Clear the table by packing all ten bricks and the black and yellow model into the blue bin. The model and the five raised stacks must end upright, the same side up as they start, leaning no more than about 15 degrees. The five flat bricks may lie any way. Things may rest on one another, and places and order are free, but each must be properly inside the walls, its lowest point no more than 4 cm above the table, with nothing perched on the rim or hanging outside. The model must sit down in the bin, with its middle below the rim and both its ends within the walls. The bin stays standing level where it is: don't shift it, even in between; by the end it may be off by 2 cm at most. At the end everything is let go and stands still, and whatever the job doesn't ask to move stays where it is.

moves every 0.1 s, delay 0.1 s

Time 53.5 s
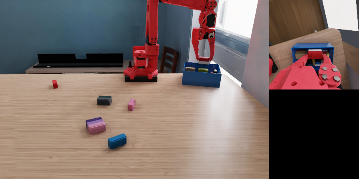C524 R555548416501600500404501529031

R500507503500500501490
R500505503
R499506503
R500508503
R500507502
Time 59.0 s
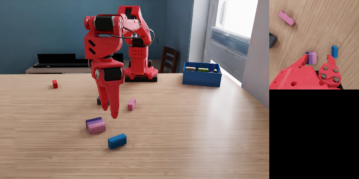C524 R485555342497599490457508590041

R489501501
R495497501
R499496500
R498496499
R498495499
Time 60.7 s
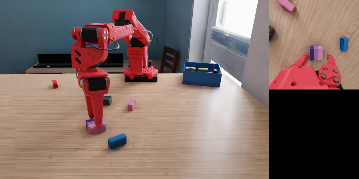C524 R480559342496599488459509591041

R504504497499499500482
R503501497499500500485
R503498498499499500490
R503497500500499500493
R502489499499500500493
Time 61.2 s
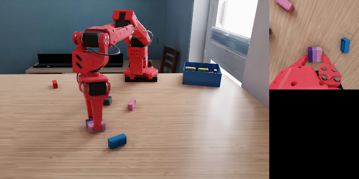C524 R480560341496599487459510591029

R502482498498500501494
R513474496497497501504
R525468496497496500490
R545470499499492499490
R559476502502489498504
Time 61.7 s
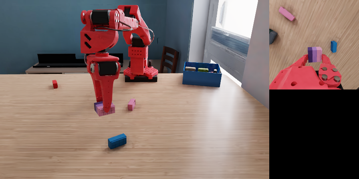C524 R487549341496599485455512589029

R570488510504486498500
R573496516502485498500
R570498526501485498500
R565499533502485499500
R558499540502485499500
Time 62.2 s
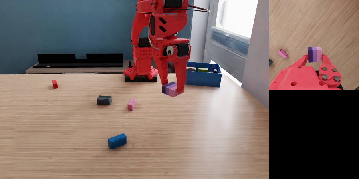C524 R522545350503600491435509576029

R552500545502484499500
R543500550502484500500
R537499553502485500500
R528500555502485500500
R521500556502485501500
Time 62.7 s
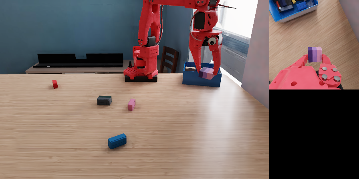C524 R545545375504600497417505556029

R511500556502485502500
R504500556502484502500
R499502547501487501500
R497503540500488500500
R496503526500492501500
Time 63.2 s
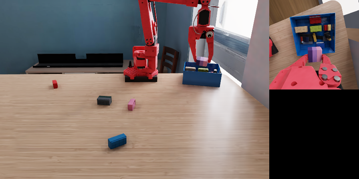C524 R548545401502600500406502533029

R497503516500495500500
R499503507
R500501503
hold
hold
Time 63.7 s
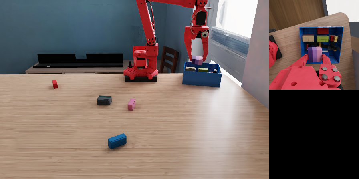C524 R547546407501600500404501527029

R499505500500501501500
R498510499500501502500
R498514500
R499516500500498501500
R499517500
R499517500
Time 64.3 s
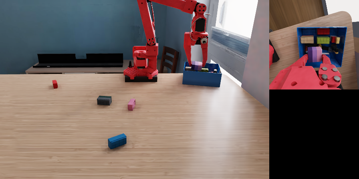C524 R547551407502600500404502527029

R499512500
R499508500
R499504500
R499502500
hold
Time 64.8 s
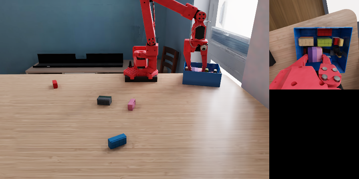C524 R547555407501600500404501527029

hold
R500500499500500499514
R501498499500500498506
R500492500
R498487500500500501500
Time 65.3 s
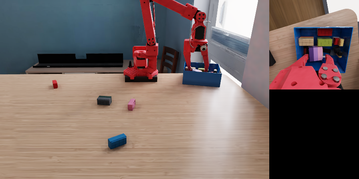C524 R547555407501600500404501527036

R499483500
R502482500
R500489490500505499500
R499497481500510500500
R492500465500519501500
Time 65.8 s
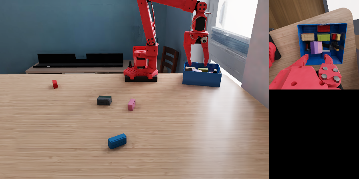C524 R546549404500600500405500532035

R487499453500525500500
R476499447501530500500
R467500446501532501500
R456500451501533501500
R449500457501533500500
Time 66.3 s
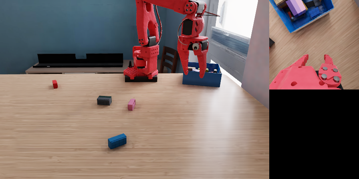C524 R535549379500600501431499573035

R442499466501534500500
R436500474502534500500
R432502486501533500500
R429504494499533500500
R438512505500529500500
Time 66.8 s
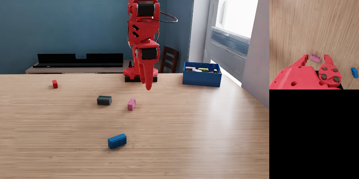C524 R503549365501600503485497599035

R447519512501525500500
R464517513501517499500
R479512511501511499500
R491506505501505500500
R498502502
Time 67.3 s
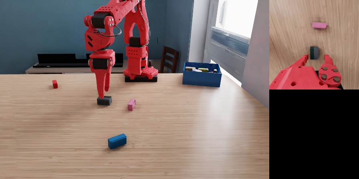C524 R482556369502600502518498598035

hold
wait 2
R500504501500501500500
R499507500500502500500
R500509501
R500509501
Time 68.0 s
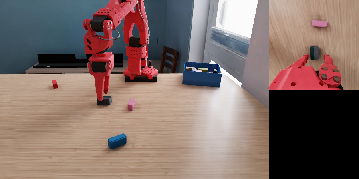C524 R482558369502600502519498598035

R500507499499500500492
R500506497498499501492
R501504497499500501480
R501501499500500500484
R500497499499500501490
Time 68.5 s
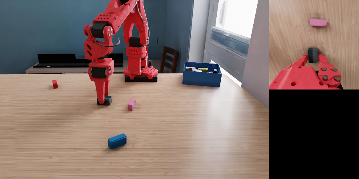C524 R481561368501600500519500598021

R501494498499500501493
R501488499500500500493
R501483498499500500493
R511473492
R522466489
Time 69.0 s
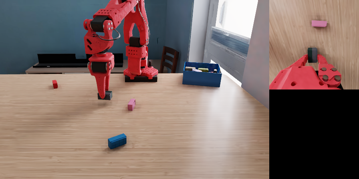C524 R483556369501600501519498598020

R540472486
R555480486498501501490
R565489495
R569496503498500500504
R567499517499500500500
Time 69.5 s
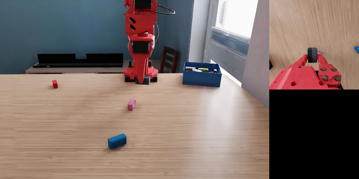C524 R508546364501600499523501597020

R565500527500500500500
R557499536500500499490
R552499544500499499490
R542499551500500499504
R535499557
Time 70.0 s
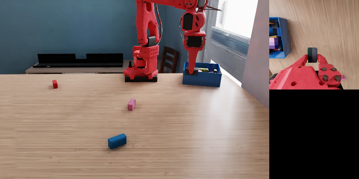C524 R538546382500600500527500596020

R522500553500499499490
R513501549500500499490
R507502534500500499504
R503503521
R501502510
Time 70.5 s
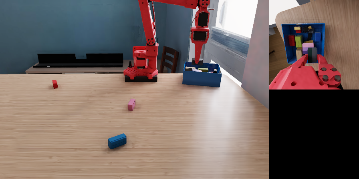C524 R546547405501600500528500596020

R500500504500500500490
hold
R500499501500500499504
R499504501
R499508501
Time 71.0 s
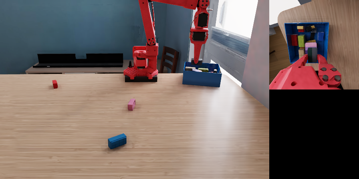C524 R546547406501600500528500596020

R498510501500500501490
R498511501
R499509501500501501504
R499506501
R500503501
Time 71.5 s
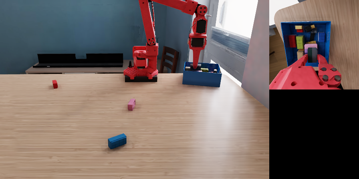C524 R546551406502600500528500596020

R499502501
R499502501500500501490
R499502501
R499502500500500501504
R499502500
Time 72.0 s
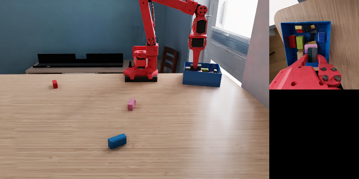C524 R546551406502600500528500596020

R500501500500500501490
hold
R499500501500500501514
R500500501500500500506
R501492501
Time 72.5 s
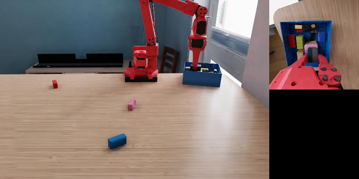C524 R546552407501600500528500596025

R502483500500500498500
R502480499500501497500
R502480499500501497500
R501488490500506498500
R501496481500511499500
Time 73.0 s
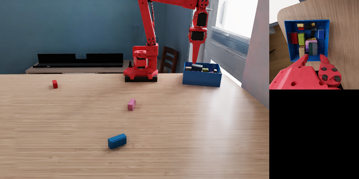C524 R545546406499600500529500596025

R495499464500522499500
R489498452500530499500
R479498447500536499500
R471498445500539499500
R460498449500539499500
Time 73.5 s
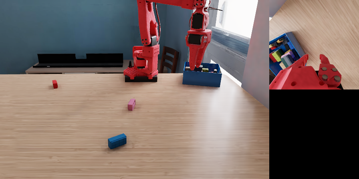C524 R539546385500600500572500570025

R452499454500539500500
R443505462499540499500
R438511469499539499500
R441519481500535500500
R445524491500531500500
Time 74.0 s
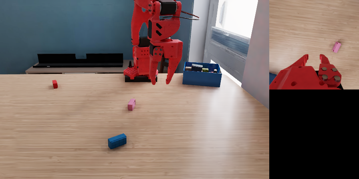C524 R512550365501600500600499505025

R461518498500521500500
R476511501500512500500
R490505500500505500500
R496501500
hold
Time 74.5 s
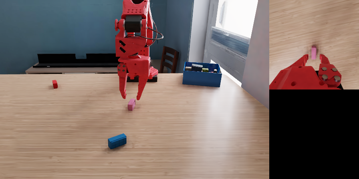C524 R498557363501600501598500478025

R499498499
R499498499
R499498499
R499498499
hold
R499503499
R498507500
R499508500
R500509502
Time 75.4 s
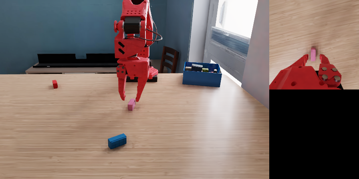C524 R498558363500600499597499477025

R499508501500501500492
R497507502501502500492
R497504502501502500484
R498502502500501500488
R499498501500501500494
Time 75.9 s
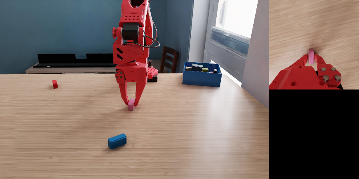C524 R497561363500600499597499476012

R499494500
R499488500
R500483499
R509474496497496500490
R519467496498492500490
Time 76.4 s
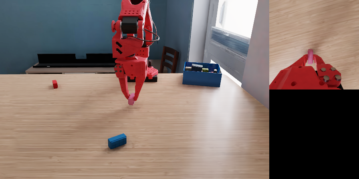C524 R497556364501600502597500476010

R537465495498481500504
R550468498498475500500
R559482507499470500490
R563494515500466500490
R562498526500465500504
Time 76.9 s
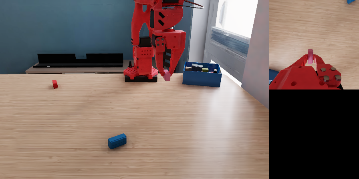C524 R519543365500600501599500517010

R559498532499466500500
R552499542500466500490
R546500549500466500490
R538501556500465500504
R532501559500465500500
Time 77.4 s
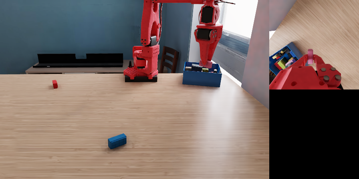C524 R547542385501600500570499572010

R521507557500469500490
R512513552500474500490
R505512536500482500504
R501510523500488501500
R499506511500495501490
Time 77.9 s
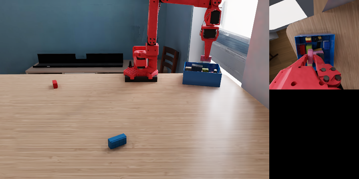C524 R555546410502600500530500595010

R499502504
R500500501500500500504
hold
R500500501500500500490
R500505502
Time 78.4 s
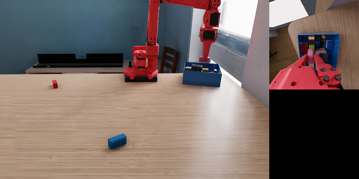C524 R555547411501600500528500596010

R500509502500500499504
R500512501
R500512502500500501490
R500510502
R499507501500499501504
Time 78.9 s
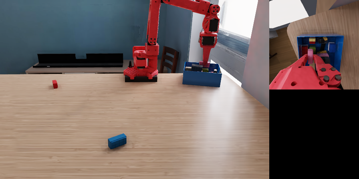C524 R555551412502600500528500596010

R499503500
R499501500500500501490
R499502500
R499501500500500501504
hold
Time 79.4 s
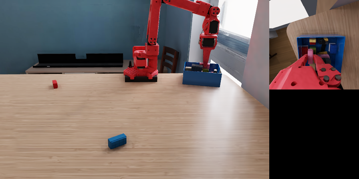C524 R556552412502600500528499596010

R499501500500500501490
R500500501500500500514
R502499501500500499506
R501492501
R500485501
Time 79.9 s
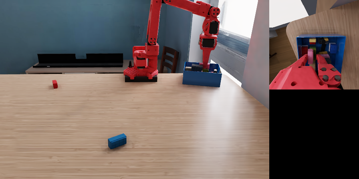C524 R555552412500600500528500596017

R502481500
R503479499
R503487492500504498500
R503496484500507499500
R500499468500514499500
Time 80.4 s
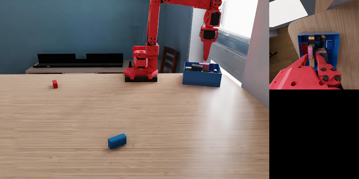C524 R555547410500600500531500595016

R498498456500520499500
R493498447500525499506
R486498444500527499506
R478497444500528499507
R472498447499528499500
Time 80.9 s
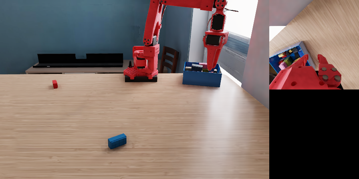C524 R551547386500600501567500575021

R464498451499528499506
R458498454499527499500
R453497459499527499506
R448498464499528499500
R442498471499528500506
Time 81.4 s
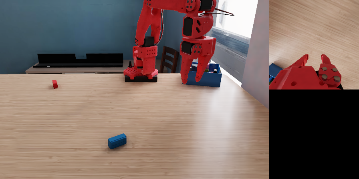C524 R530547362500600501594500533030

R439498477500528500500
R436498486499528500506
R434498493499527500500
R432497501499528500506
R433498508499528500500
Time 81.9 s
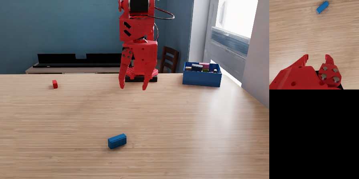C524 R497547354501600502598500483038

R434498518498528500500
R435498525499528501500
R440498534499528501500
R442499541499528501500
R446503548499528501500
